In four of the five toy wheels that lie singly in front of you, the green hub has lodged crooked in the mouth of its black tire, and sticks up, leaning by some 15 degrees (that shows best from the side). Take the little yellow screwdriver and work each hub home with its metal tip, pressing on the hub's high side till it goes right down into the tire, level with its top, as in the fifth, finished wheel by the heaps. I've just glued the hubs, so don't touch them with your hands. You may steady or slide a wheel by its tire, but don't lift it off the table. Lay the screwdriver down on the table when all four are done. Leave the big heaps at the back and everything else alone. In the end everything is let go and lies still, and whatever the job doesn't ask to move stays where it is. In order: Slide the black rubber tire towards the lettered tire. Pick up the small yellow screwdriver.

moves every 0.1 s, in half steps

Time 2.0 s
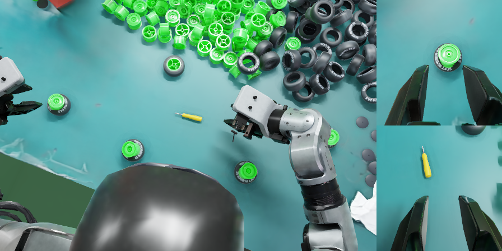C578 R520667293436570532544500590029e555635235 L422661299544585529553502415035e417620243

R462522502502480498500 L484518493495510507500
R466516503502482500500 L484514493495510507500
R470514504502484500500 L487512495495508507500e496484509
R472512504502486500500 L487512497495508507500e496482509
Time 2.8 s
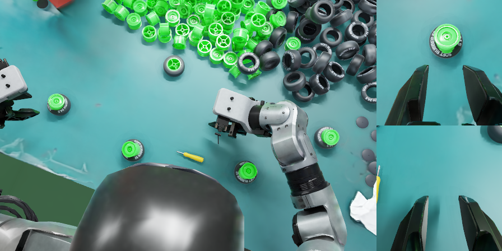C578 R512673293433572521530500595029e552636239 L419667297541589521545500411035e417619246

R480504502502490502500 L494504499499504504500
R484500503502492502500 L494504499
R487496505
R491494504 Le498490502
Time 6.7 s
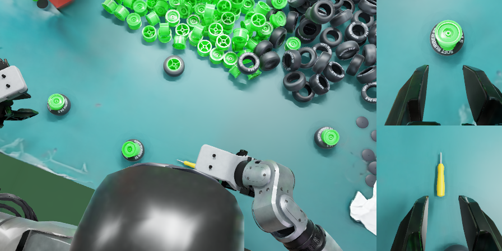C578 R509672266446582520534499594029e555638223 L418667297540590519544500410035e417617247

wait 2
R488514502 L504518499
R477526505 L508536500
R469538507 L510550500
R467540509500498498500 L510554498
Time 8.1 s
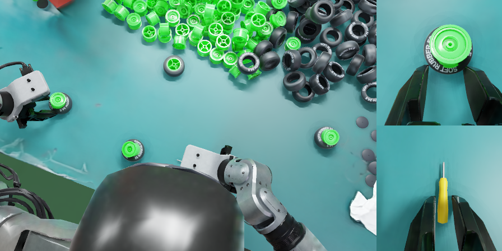C578 R503681268446582520532498595015e549641223 L423679299540589520543501410035e421624250

R503508495496502499485 L549506510498526500500
R504508497496502499491 L557506507496532501500
R523486501496498493492 L564508503496534501500
R544464505497494484492 L568508502498534500500
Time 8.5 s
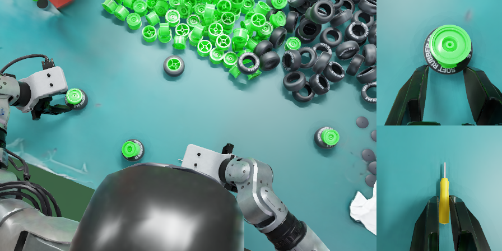C578 R504681268447583519532499595009e550641224 L432679302543589514529501404035e423625254

R555442509498490482492 L570506502498532500500
R526452507502490491492 L549504500500522500500
R532456508502490491492 L549504498498520500500
R545454511501490487492 L556504496498522500500
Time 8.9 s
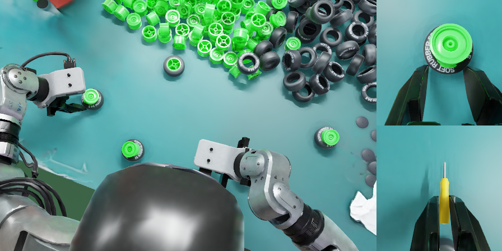C578 R512674269455588516528497596009e556636229 L440679303544589508515501401035e425626256

R561444518503488483492 L569504496498526500500e511502514
R535460511500492492492 L549502498500518500500e504496509
R539464510500490492492 L550502494500516500500
R550462514502488489492 L560500494500516498500
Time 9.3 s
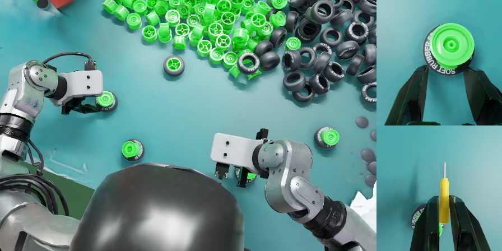C578 R522668271463592513523495597009e562630232 L448680302544590501503500400035e427626258

R566456521503486485492 L572498493500520498500
R540468516502490491492e531450510 L552500495500514500500
R544472517502492491492e532446506 L548502494500512500500
R556472515502490489492 L558500492502514500500
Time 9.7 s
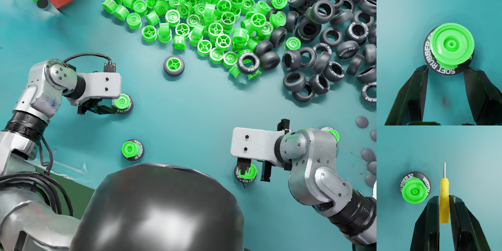C578 R534662273472595511515493599009e569620233 L459680301545589496494499400035e429628259

R569470518501488485492 L571498489502516500500
R545474519502490491492 L550498494502512500500
R549478520502490491492 L549498492502510500500
R562476522503490487492e516448497 L557500490502510500500
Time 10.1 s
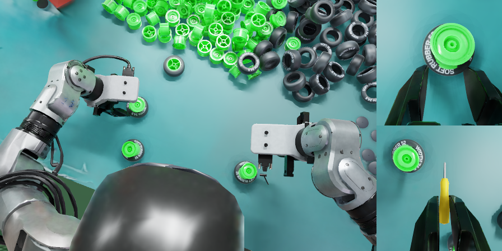C578 R544659275479597509509492599009e572613232 L467680299544589494488499401035e431629260

R579474526505488483492e518440496 L571498487502514500500
R551482518502492491492 L549498492502510500500
R542490514501492494492 L542498493502508500500
R549488518502492489492 L545498491502508500500
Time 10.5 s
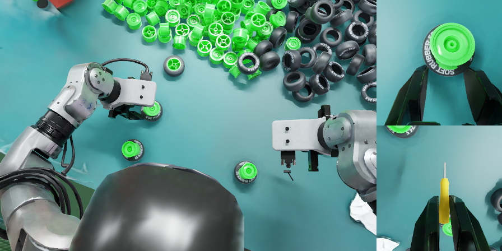C578 R554657277486599508503492600009e574606231 L475680297544589491483499401035e434631262

R564486521503490485492 L547496492502508500500
R568486525505490485492e503472504 L538496494502506500500
R562488522505490485492e501474506 L510494500
R553492518503492487492 L491490504
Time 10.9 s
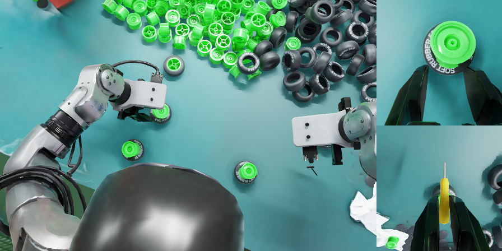C578 R564657280494600507496492600009e574603231 L478680296543590491481499402035e435631262

R542496514502494491492 L465474507504490499500
R542492516504496489492 L448460507504476497500
R536490517504496491492 L454452505501474496500e455472479
R532488516504496491492 L459450509503474493500e461470481
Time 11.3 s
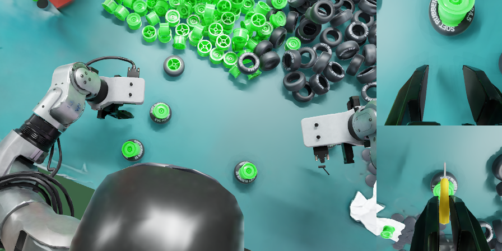C578 R570657281499600507493493600009e574603232 L469676297542591496492499400035e429628259

R530490516505496493492 L453452508501474496500
R530490516505496493492 L446454507501474494500
R524490516505496495492e500484508 L465462507503482493500
R524490516505496493492e500484508 L463464508503482495500
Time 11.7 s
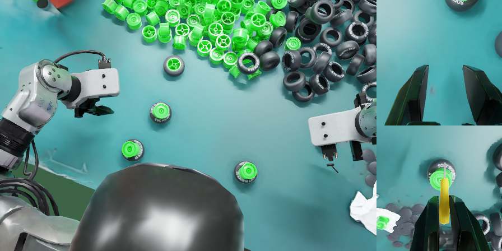C578 R575657282504600508489493599009e574602233 L458669298543590503509500400035e422622255

R524496509503496493492 L453460510503480495500
R526500509503498493492 L439456511504476497500
R519494512503498495492 L459466509503482495500
R522492516505498493492 L457466509503480495500
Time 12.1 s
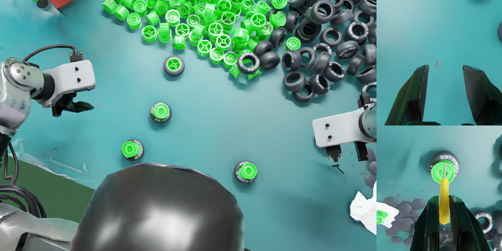C578 R578659282506600506487494599009e574602234 L448663299542590509521500402035e419618251

R524492516505496493492 L449464509501478496500
R526494515504496491492 L441462510502476498500
R521492514505496493492 L453466512504480497500
R519492514505498495492 L461472510504482497500
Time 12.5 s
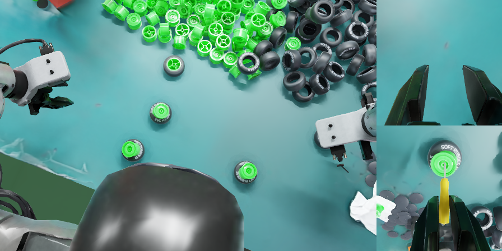C578 R581660283510599507484495599009e573603235 L439658300540590515534500406035e417614249

R519492514505498495492 L469476507502484498500
R517490515505498495492 L473480506502484498500
R515490513505498495492 L477484505502486498500e494480493
R511490514 L480486504502488498500e495480495
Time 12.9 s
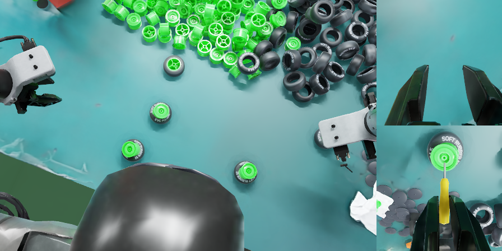C578 R583661283512599507482495598009e573603235 L434655301539590518541500409035e416612248

R511488512 L484488503502490498500
R511488512 L488494500500492498500
R511488512504500497492 L484490503502492498500
R511488514 L484490503502492500500
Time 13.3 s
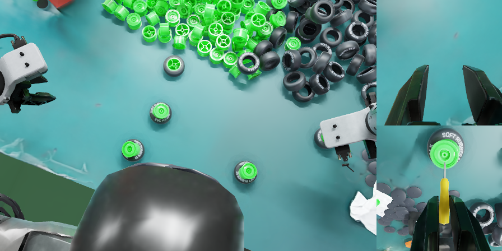C578 R584661284513599507482495598009e573603236 L432654301539590520545500411035e415610247

R509488512 L488492502502494500500
R506488511 L495494503
R506486509 L496496503
R504486509
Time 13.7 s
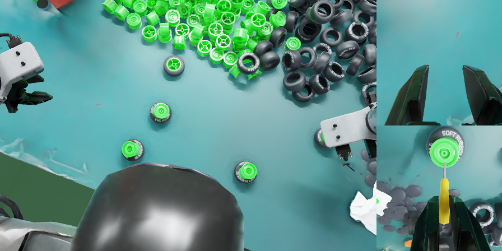C578 R584661284513599507481496598009e573603236 L431653301538590521547501412035e415609247

R504486511
R504488509
R503492505
R502496502
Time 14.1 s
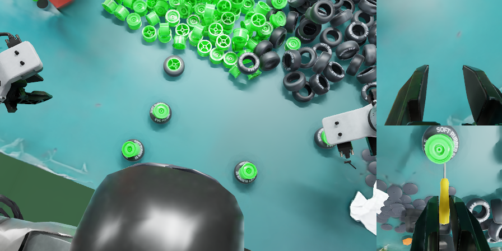C578 R585660285514599509482494598009e573603236 L431653301538590522547501412035e415609247

hold
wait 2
R495510505
R488520511
R492526510
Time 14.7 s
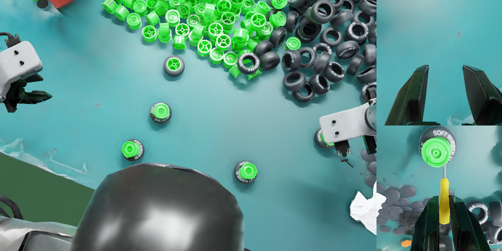C578 R584661286513599509481494598009e572604237 L431653301538590522547501412035e415609247

R498524502
R502520500
R500518498
R499518496
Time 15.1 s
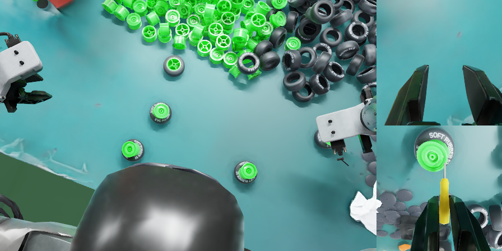C578 R584664287514599509482493598009e572606238 L431653301538590522547501412035e415609247

R499516496
R499516496
R499516496
R499516494
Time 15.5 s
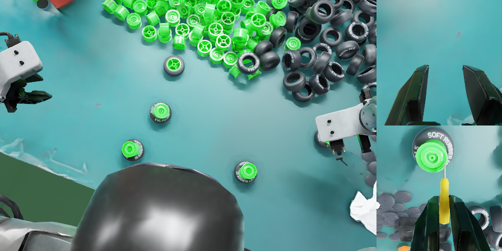C578 R584665287514599510482493598009e572606239 L431653301538590522547501412035e415609247

R497516495
R497514495
R497514495
R498516492
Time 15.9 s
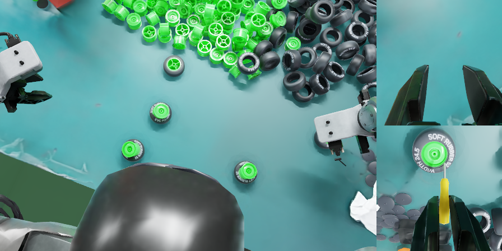C578 R584666287514599509482493598009e571607239 L431653301538590522547501412035e415609247

R498520490
R498518490
R498514492
R497510495
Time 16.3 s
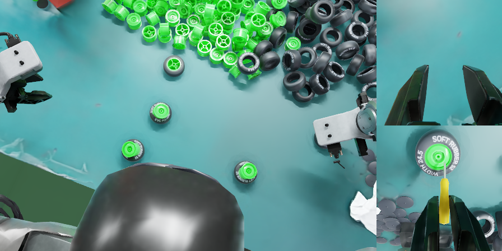C578 R584668286514599509482493598009e571607238 L431653301538590522547501412035e415609247

R497508496
R497506496
R497506496
R497506496
R499506496
R499504496
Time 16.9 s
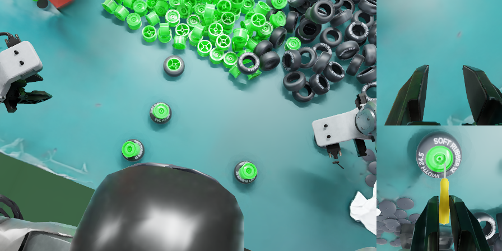C578 R584669286514599509482494598009e571608238 L431653301538590522547501412035e415609247

hold
hold
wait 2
R500486500
R500472500
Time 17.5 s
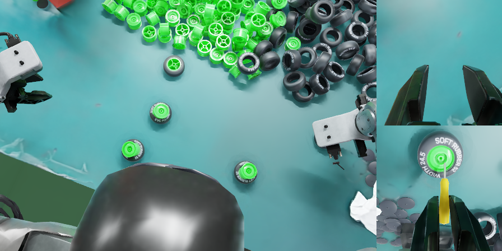C578 R584669286514599509482494598009e571608238 L431653301538590522547501412035e415609247

R472468492501494504492
R441472484502490508492
R428478480500488510492
R422484477500488510492
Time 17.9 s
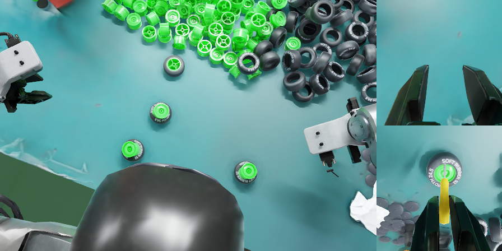C578 R577664283512599509477494597009e573604234 L431653301538590522547501412035e415609247

R421486476500488508492
R428488476500490508492
R428490476500490508492
R427492472500492508492
